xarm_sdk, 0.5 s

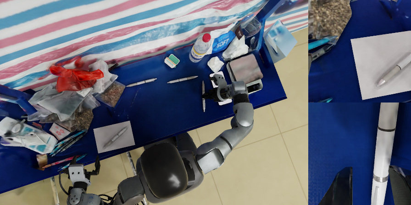R 210 -282 28, 19 54 -82, -29 -77 -57, 23. L 153 279 183, 75 -32 -58, -36 -93 6, 82. Camera 152 -1 1182, 11 -4 -99, -37 -93 0
right.set_servo_cartesian([209.6, -281.6, 28.1, -145.0, 0.5, -20.3])
right.set_gripper_position(243)
left.set_servo_cartesian([153.1, 279.4, 183.4, 174.5, -54.3, -16.7])
left.set_gripper_position(850)

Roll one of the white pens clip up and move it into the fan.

right.set_servo_cartesian([208.9, -285.4, 20.7, -145.6, 0.8, -21.3])
right.set_gripper_position(195)
left.set_servo_cartesian([153.1, 279.5, 183.5, 174.6, -54.3, -16.8])
